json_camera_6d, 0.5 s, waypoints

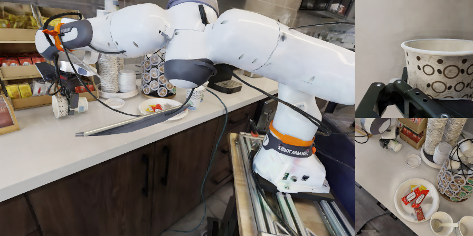R -448 -32 776, -28 89 37, -64 -46 61, 78. Camera 397, 9 -88 -47
{"arm": {"position": [-0.448, -0.032, 0.776], "rotation": [-0.716, 0.067, -0.695, -0.640, -0.461, 0.615], "gripper": 0.078}}

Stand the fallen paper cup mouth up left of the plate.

{"arm": {"position": [-0.421, -0.096, 0.720], "rotation": [-0.580, -0.207, -0.788, -0.688, -0.393, 0.610], "gripper": 0.078}}
